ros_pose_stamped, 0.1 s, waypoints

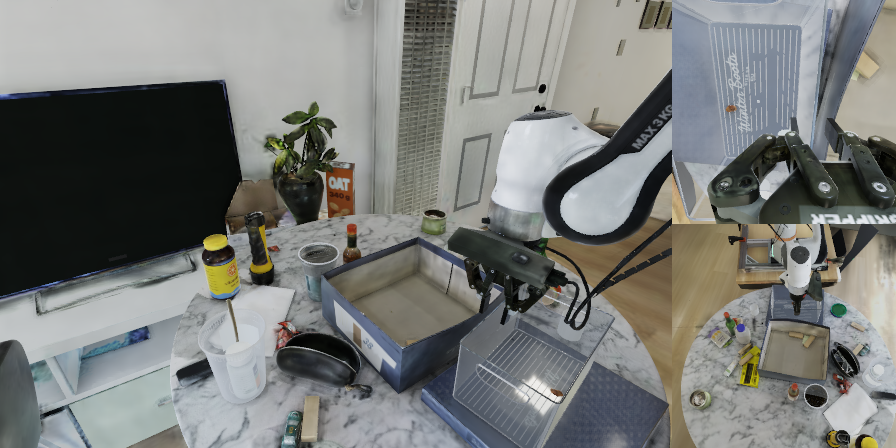R 421 47 148, 0 1 -100, 100 -4 0, 36. Camera 252 595 587, 65 -61 -45, -69 -72 -2
pose: {position: {x: 0.4212, y: 0.0469, z: 0.1480}, orientation: {x: -0.720, y: -0.694, z: -0.006, w: 0.003}}
gripper: {position: 0.0361}

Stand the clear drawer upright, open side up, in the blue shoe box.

pose: {position: {x: 0.4199, y: 0.0449, z: 0.1362}, orientation: {x: -0.721, y: -0.693, z: 0.000, w: -0.002}}
gripper: {position: 0.0360}
